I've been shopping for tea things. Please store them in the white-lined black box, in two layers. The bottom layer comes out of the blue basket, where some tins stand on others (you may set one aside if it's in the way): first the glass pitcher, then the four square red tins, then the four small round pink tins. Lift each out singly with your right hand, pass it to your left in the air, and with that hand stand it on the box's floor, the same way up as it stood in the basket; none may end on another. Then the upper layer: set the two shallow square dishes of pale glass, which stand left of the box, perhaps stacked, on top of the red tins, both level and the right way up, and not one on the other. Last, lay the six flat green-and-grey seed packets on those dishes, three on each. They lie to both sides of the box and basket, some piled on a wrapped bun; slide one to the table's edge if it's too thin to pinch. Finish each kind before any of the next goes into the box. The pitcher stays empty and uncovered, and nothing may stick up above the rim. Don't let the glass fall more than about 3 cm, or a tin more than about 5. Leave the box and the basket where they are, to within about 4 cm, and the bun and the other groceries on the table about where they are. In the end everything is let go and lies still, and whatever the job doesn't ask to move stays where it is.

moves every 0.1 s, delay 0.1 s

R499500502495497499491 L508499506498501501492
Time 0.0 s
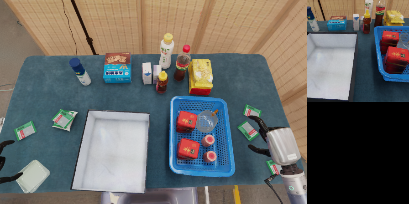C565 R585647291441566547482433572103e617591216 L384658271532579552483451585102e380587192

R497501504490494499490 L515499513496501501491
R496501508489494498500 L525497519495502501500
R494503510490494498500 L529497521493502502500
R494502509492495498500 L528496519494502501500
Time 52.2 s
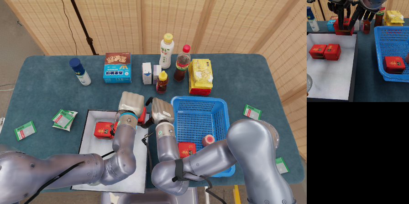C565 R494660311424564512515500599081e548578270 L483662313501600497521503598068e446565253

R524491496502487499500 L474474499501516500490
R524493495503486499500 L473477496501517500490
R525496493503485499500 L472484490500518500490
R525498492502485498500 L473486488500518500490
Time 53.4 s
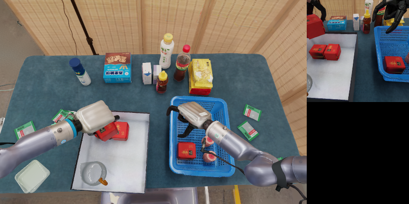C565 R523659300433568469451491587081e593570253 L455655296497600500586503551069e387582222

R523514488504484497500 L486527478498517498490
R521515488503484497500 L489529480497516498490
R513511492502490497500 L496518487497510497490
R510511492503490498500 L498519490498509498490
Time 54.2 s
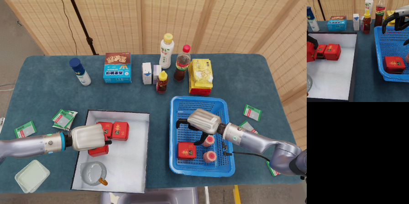C565 R535668293449572454425488565081e597577252 L447676286497600500599503514069e388607221

R508512494502490499500 L503520495498508499490
R505513493502489499500 L505517496499506498490
R506515494502488499500 L503518499500506498490
R505513495501491499500 L503514498499504499490
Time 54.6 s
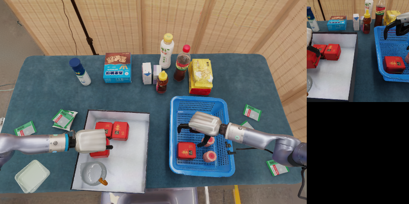C565 R538674291458575448415488552081e596583255 L446686285497600499600503504069e393612226

R502511496501491499500 L504510499
R502512497502490499500 L504511499
R501511497501491499500 L503510499
R501510498501493500500 L504508499
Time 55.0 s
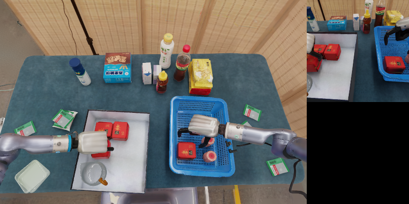C565 R539678290465576445410488541081e594589258 L446691285497600499600503502069e396615228

R500509499501494500500 L504506499
R500508498500495499500 L503506498
R500506498500497499500 L503504499
R500505499 L503504499
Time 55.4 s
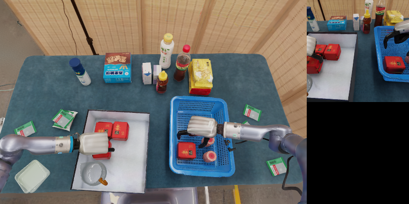C565 R539681290469577444407488535081e592594259 L446693285497600499600503503069e397617229

R500507499 L503504499
R501506499 L502504499
R501504499 L503501499
R501502499 L503499499
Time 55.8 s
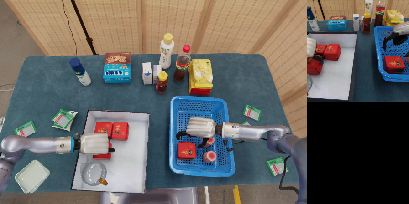C565 R539682290469577444407488535081e592595259 L446695285497600499600503503069e398618229

L503498499
L503498500
L503499500
L503499500
L502499499
L502499500
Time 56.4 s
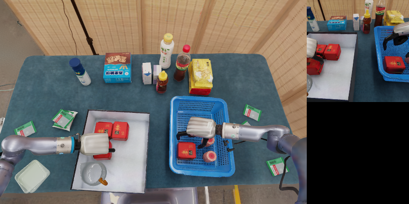C565 R539683290469577444407488535081e592596259 L447695285498600499600502502069e399618229

hold
hold
hold
hold
R499508501503497500510 L500500500500500500521
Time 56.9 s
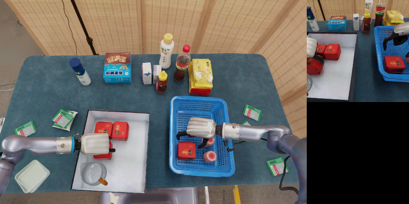C565 R539683290469577444407489535081e591597259 L447695285498600499600502502069e398618229

R499516501506495499510 L500500500500500500521
R499518500504496499507 L500491500500500500517
R499515501 L499483500500500500506
R500513501 L497476501
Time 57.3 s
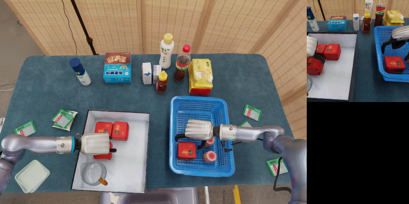C565 R539689290473580446405488529088e590602259 L448691284499600498600501501078e397616229

R500510500 L496476501
R500507500 L496482502
R500505501 L497486502
R501504501 L497488501
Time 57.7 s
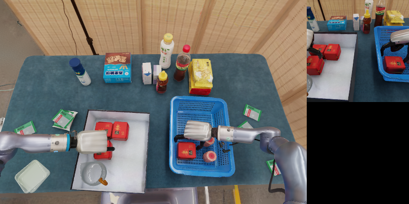C565 R539692290473580446405488529088e589606259 L448684284499600498600501501078e394612227

R501504501 L497489502
R500504500 L497492502
R500502500 L498493501
L498493501
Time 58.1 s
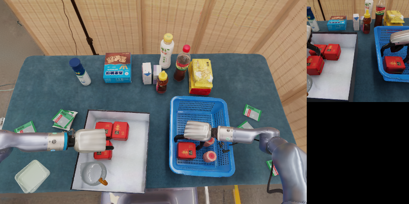C565 R539693290473580446405487529088e589608258 L448679284499600499600501501078e393610227

L498493501
L498493502
L498495501
L498498501
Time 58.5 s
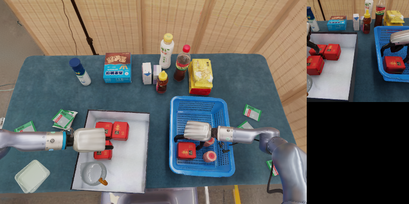C565 R539693290473580446405487529088e589608258 L448676285499600499600501501079e392608226

L498499501
L497500501
L497500501
L498501501
L498501501
L498501501
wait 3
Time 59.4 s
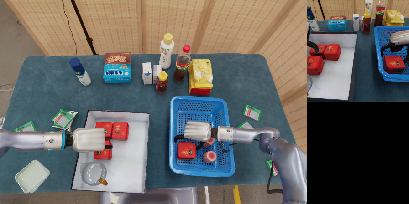C565 R539693290473580446405487529088e589608258 L447676285498600499600502502079e391607225

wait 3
R500502500500500500460 L501492501499492500512
R500502500500500500460 L502484501498485500512
R500494500500500500460 L503480503499482499507
R500487500500500500460 L504480504499481499500
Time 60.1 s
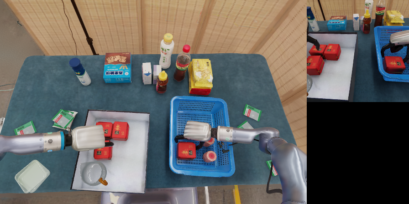C565 R539694290473580446405488529079e589606259 L448671285500600495598501520087e387604220

R500474501500500500460 L506481505499482500500
R500464504 L507482505499482500500
R499459506501503501490 L509484506499483500500
R498459506502507501490 L509486507499484500500
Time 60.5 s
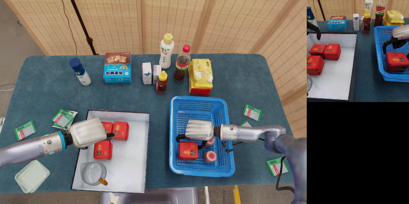C565 R539684289473579445405489530079e591597259 L451664287503600493590501543087e384596215

R498469506501507501490 L507490505500489501500
R496470508501508501490 L508490506500490501500
R493465509501510501490 L511489507499487500500
R492469510501509501490 L509489507500490501500
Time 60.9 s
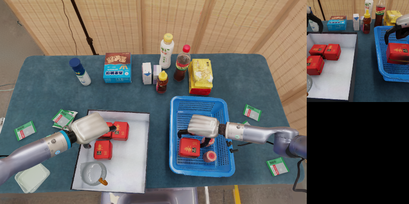C565 R538670290467580450410488541079e594581256 L455660290506599491578502563087e386582219

R491471513501509501490 L510490507500489501500
R488468514500511501490 L512490508499486500500
R488471514501509501490 L511490507500490501500
R486475515501510501490 L512490508500489500500
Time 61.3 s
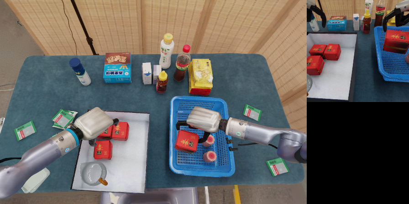C565 R534660294461580454416489552079e594570253 L458656293507599491566503575087e395565228

R482474518501513501490 L515491508499485499500
R485477515501509502490 L512492506499490500500
R483481516501509501490 L514493507499489500500
R478482520501513500490 L516494509498484500500
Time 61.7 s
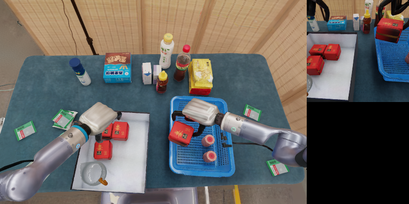C565 R529654300456581461424489564079e593563250 L462653297510599490550504586087e407556235

R481483514500509503490 L514496505499490500500
R481487514499510503490 L514497505499490500500
R477490519500513500490 L515498507497484499500
R466489520499515503490 L521497509498482499500
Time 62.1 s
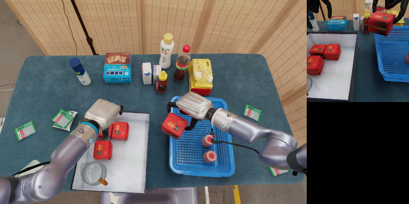C565 R522650305452582468433489573079e590561251 L467651299512599490535505594087e419553241

R466494519499515504490 L520499510498482499500
R468500516499516503490 L519502509498482500500
R468503516500516502490 L519503509498482500500
R469508513500516502490 L519506508498482499500
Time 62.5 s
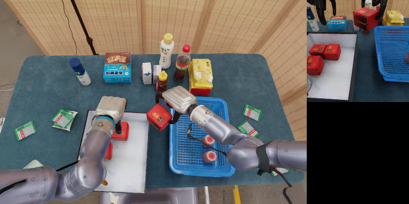C565 R508651312445581480452489587079e576562260 L475651304516598491505508600087e438552246

R471512510501515502490 L518507508498482499500
R483508505501509502490 L511505503498490500500
R487508504501508501490 L511507502498489499500
R487508506501510501490 L510510504498485499500
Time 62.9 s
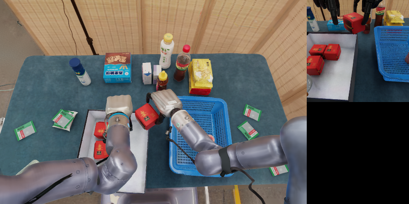C565 R500656314442580489466488593079e562567267 L479653307519598493484510598087e451555248

R486506502501506501490 L511508502499490500500
R491505502501505501490 L508509502499492500500
R493505503502506501490 L507511503499492500500
R492504501501505501490 L507511501499493500500
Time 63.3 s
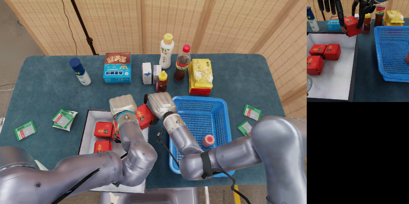C565 R496661313441580493474489596079e554571269 L483657309521598494470512595087e458560250

R492501501501503501490 L506509500499497500500
R493498503 L505507501
R493497502 L505507501
R495496502502502500490 L504506500
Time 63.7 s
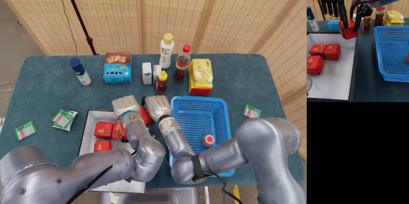C565 R494663312440580494475489596079e550574270 L484660310521598495467512594087e461564251

R495496502 L504506500
R493495501 L505506501
R494495501 L504506500
R495495502 L503504500
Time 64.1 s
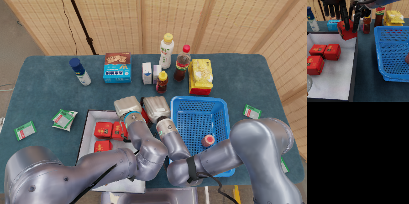C565 R492663312441581495477489597079e548575270 L485661310521598494467513594087e462566251

R497496503 L502502500
R498496503 L501501499
R499496503
R499495503
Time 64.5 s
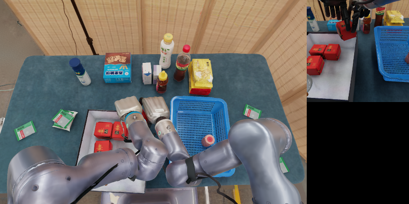C565 R492662311441581495477489597079e548575270 L486662310521598494467513594087e462566251

R499496503
R499497502
R500499502
hold
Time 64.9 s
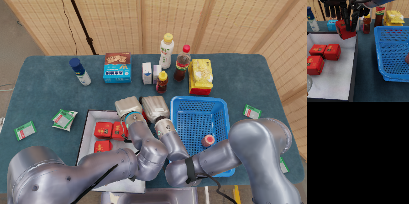C565 R491662312440580496477488597079e547575270 L486662310521598494467513594087e462566251

hold
hold
hold
L500500500500500500460
L500500500500500500460
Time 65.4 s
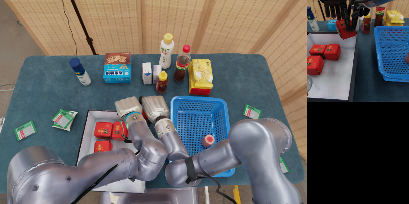C565 R491662312440580496477488597079e547575270 L486662310521598494467513594077e462566251

L500500500500500500460
L500500501500500500460
L500500501500500500460
hold
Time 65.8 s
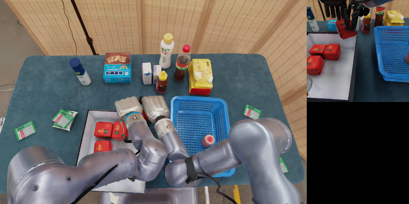C565 R491662312440580496477488597079e547575270 L486662310521598494467513594077e462566251

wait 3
R500500499500500500520
R500500499500500500520
R500500500500500500516
R500502499499500500506
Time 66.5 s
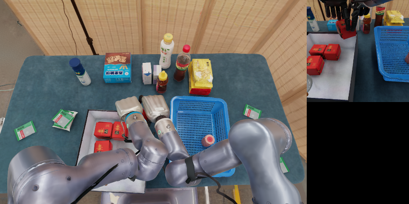C565 R491661313440580497477487596088e548575270 L486662310521598494468513594077e462566251

R501502499
hold
hold
R506494503 L493499497
R512487506 L488499494
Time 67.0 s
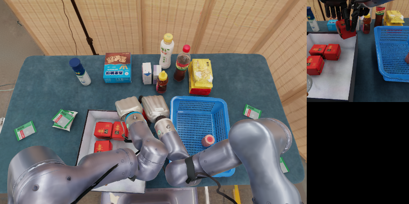C565 R492661312440580496477488597088e550573269 L486662309521598494468513594077e461565251

R522483507500498500500 L482499492500503500490
R529482506499497500500 L481499491500506500490
R528485506499498500500 L483500491500506500490
R529491501498495500500 L489500493500506500490
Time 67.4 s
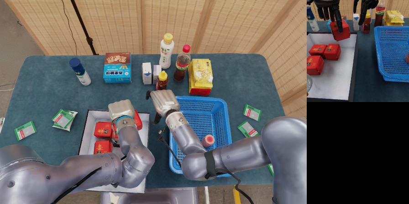C565 R501654316440580494475488596088e561566266 L478662306521598493473513595077e455562252

R533497495496492500500 L493501494500507500490
R539499494496492499500 L494501494500507500490
R524499496498495499500 L496500495500504500490
R524502494497495499500 L499501497500504500490
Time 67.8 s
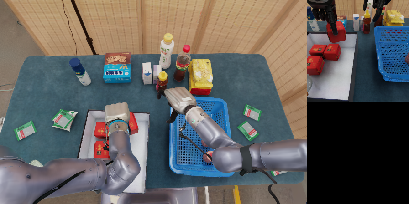C565 R512652314441579485466492594089e575561260 L476663304520598491481512597077e451561252

R529503491496491500500 L502502498500507500490
R540505493496491499500 L502504497499508500490
R525504495498494498500 L502503498499504499490
R524506493498494498500 L504504499500504499490
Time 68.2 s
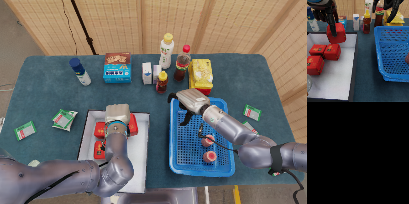C565 R524653311442578475457497590089e588561253 L477664303519598489489513599077e449561252

R527506490497491500500 L507505499500506500490
R537510491497490497500 L508508497500507500490
R526508494499493496500 L505506498500505500490
R514505498501496496500 L501503498
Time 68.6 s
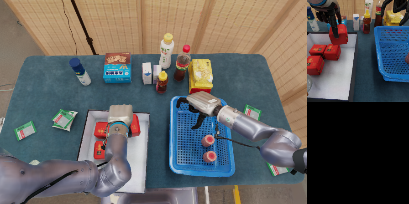C565 R533655308445576465448501585089e598565246 L479666303519598489496512599077e448562252

R516506495499495499500 L504505499499503500490
R514505496498496500500 L505505500
R525512492499492496500 L507508500500504500490
R528511489497490499500 L508510500500506500490
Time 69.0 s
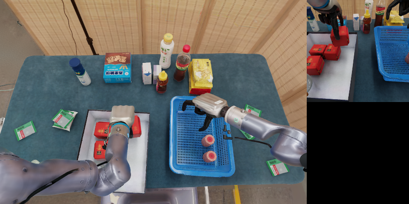C565 R539657306447575460444504583089e600566244 L480667303518598487500513599077e448564253

R522509492499492497500 L506508499499505500490
R519511491498492498500 L505511500500505500490
R522513490497491500500 L507516501500506500490
R529518488497490498500 L507519499499507500490
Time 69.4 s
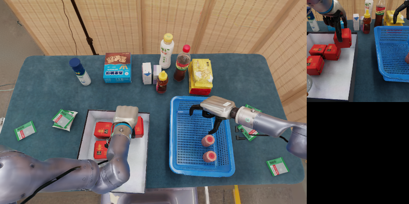C565 R549661303452574452435507576089e599567247 L483671303517598486508512599077e448567255

R525519487496490500500 L506524500500508500490
R525521487496491500500 L504529500500508500490
R515515490497495499500 L502521498499505500490
R510513492498496500500 L501519498
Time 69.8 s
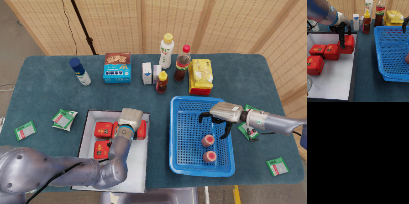C565 R559668299459572444427511568089e599575250 L485681303515598485519512597077e447575257

R510514494498496501500 L501519500
R510514494498497500500 L499517498
R505512495 L500513500
R504511497499498500500 L500512501
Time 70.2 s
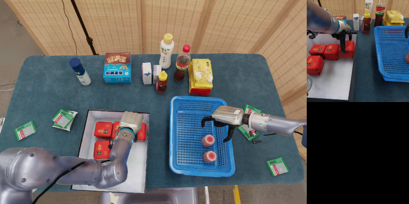C565 R563673298461571441424512564089e599581252 L485688303515598484520513597077e447582258

R504511497 L500511500
R502510498 L500509500
R501509498 L501508501
R502508498 L501508500
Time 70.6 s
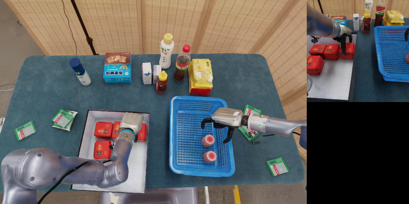C565 R564677297462570440423513563089e599585252 L485692303515598484519512597077e447586258

R501506498 L501506499
R501507498 L502505500
R501508499 L502506501
R501506499 L502505501
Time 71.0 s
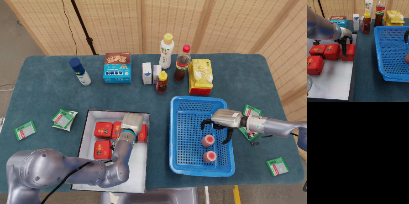C565 R564679297462570440423513563089e599587253 L486694304515598485519512597077e448588258

R500503499 L501503500
hold
hold
hold
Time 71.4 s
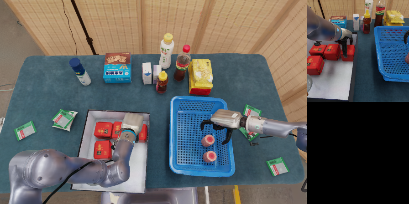C565 R564680297462570440423513563089e599588253 L486695304515598484519513597077e448589258

hold
R500509500500499500466 L501500499500500500518
R500518500500499500466 L501500499500500500518
R499521498499500500487 L500491500500500500514
R499519498 L500483499499500500506
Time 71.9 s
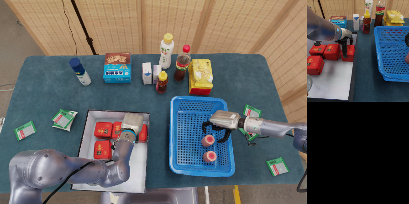C565 R564685297463570439423513562057e599592253 L486694304515598485519513597083e448588258

R500515500 L501475500
R500511500 L501475499
R499507499 L501481500
R499505499 L500485499
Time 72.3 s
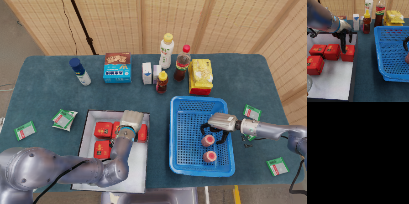C565 R564691297463570439423513562057e598598254 L485685304515598484519513597085e447580258

R500505500 L501487498
R500505500 L501488499
R499504500 L501490498
L501492498
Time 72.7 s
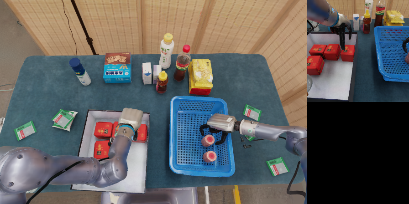C565 R564692297463570439423513562057e597600254 L485680304515598484519513597085e446575257

L501493498
L501493499
L501492499
L501494499
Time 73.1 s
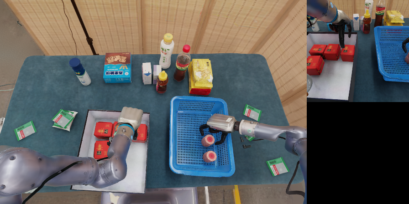C565 R564693297463570439423513562057e597600254 L485677304515598484519513597085e446573256

L501497498
L501500498
L501500498
hold
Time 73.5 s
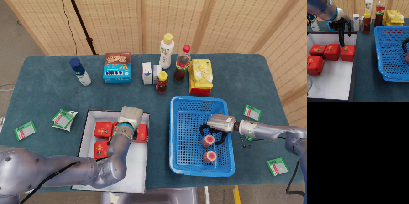C565 R564693297463570439423513562057e597600254 L485676304515598484519513597085e446571256

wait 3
R500500500500500500460 L499491500501497500468
R500500500500500500460 L499482500502493500468
R500493500500500500466 L498476502502492501487
R500486500500500500466 L497476501502492501500
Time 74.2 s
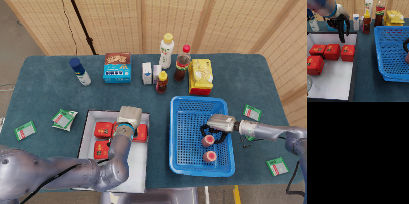C565 R564692297463570439423513562039e598599253 L485672303515598486513512598056e447568255

R494475504504503503466 L496476502503491501500
R487468507507506506490 L495479501502491501500
R479471511506508506490 L496483501502493501500
R475477514505508504490 L496487501502494501500
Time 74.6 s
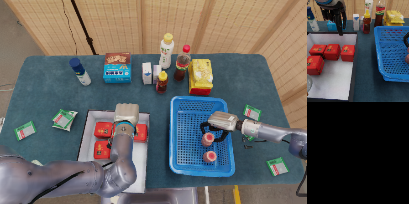C565 R559682298455571446427505568039e601590251 L483663304516598491500509600056e451562252

R471479514505507505490 L496489501502495501500
R481486510503504503490 L497493501501497501500
R480490509501503502490 L497494501501496501500
R474490512501504502490 L497493501501495500500
